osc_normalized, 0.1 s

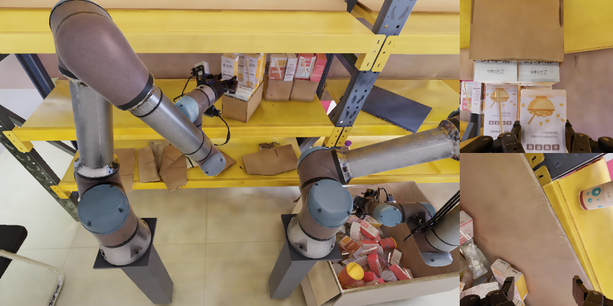R 263 -686 -331, 64 -25 -73, 60 -43 68, 71. L 508 -41 193, 88 -46 -11, 46 89 0, 51. Camera -334 -3 660, 68 -4 -73, -4 -100 2

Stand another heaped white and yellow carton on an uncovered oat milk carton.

[0.034, -0.053, -0.166, 0.060, -0.061, -0.161, -0.63, 0.000, 0.000, 0.000, 0.000, 0.000, 0.000, 0.31]
